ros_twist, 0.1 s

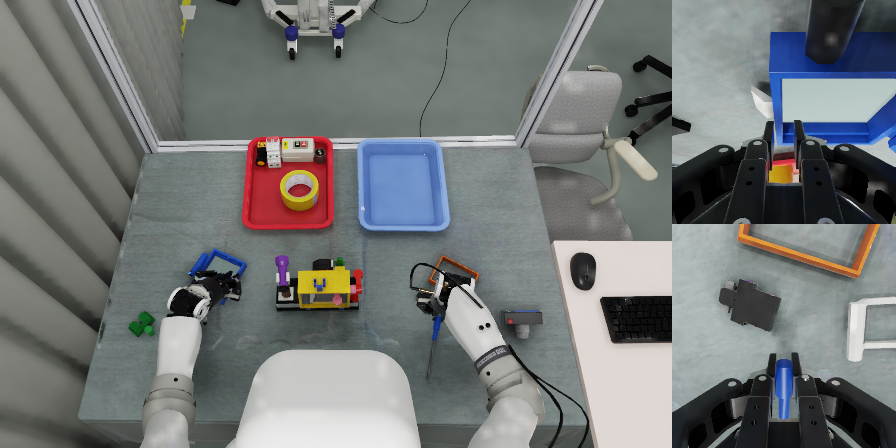R 429 -281 45, 4 0 -100, -25 -97 -1, 16. L 538 250 35, 64 -30 -71, 42 91 0, 18. Camera -14 -23 1292, 49 0 -87, 1 -100 0

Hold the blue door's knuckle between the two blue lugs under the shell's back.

right_twist: {linear: {x: 0.002, y: -0.001, z: 0.003}, angular: {x: 0.00, y: 0.00, z: 0.00}}
right_gripper: {position: 0.000}
left_twist: {linear: {x: 0.036, y: -0.017, z: -0.037}, angular: {x: 0.00, y: 0.00, z: 0.00}}
left_gripper: {position: 0.018}
